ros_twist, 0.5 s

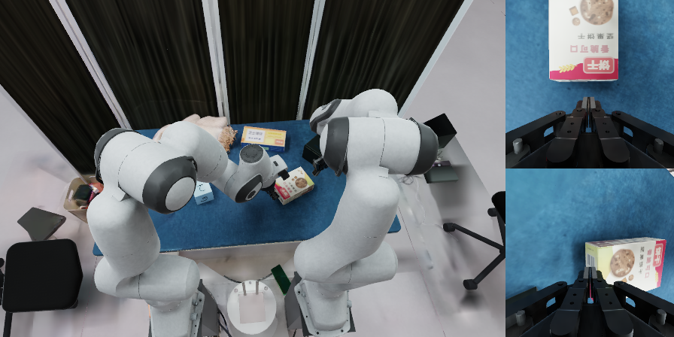R 430 -304 79, -17 37 -91, -38 83 41, 1. L 349 -108 80, 11 -23 -97, -90 -43 0, 1. Camera -198 -5 1105, 54 -3 -84, -7 -100 -1

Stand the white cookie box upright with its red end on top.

right_twist: {linear: {x: -0.006, y: 0.010, z: -0.054}, angular: {x: 0.00, y: 0.00, z: -0.01}}
right_gripper: {position: 0.000}
left_twist: {linear: {x: 0.005, y: -0.012, z: -0.044}, angular: {x: 0.00, y: 0.00, z: 0.00}}
left_gripper: {position: 0.000}
